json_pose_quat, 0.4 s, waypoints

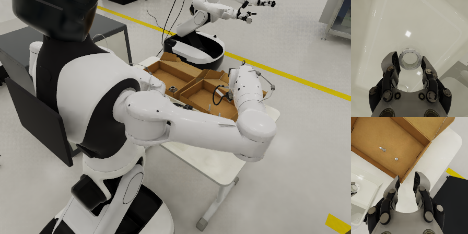R 528 -288 175, 46 25 -85, 47 -88 0, 33. L 326 -86 18, 17 -30 -94, -87 -49 0, 52. Camera -307 -582 879, 57 44 -69, 61 -79 0
{"right": {"position": [0.528, -0.288, 0.175], "rotation": [0.068, -0.933, -0.235, -0.266], "gripper": 0.033}, "left": {"position": [0.326, -0.086, 0.018], "rotation": [0.089, 0.851, -0.496, 0.150], "gripper": 0.052}}

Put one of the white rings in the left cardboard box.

{"right": {"position": [0.528, -0.288, 0.174], "rotation": [0.068, -0.933, -0.234, -0.266], "gripper": 0.034}, "left": {"position": [0.330, -0.081, 0.058], "gripper": 0.012}}
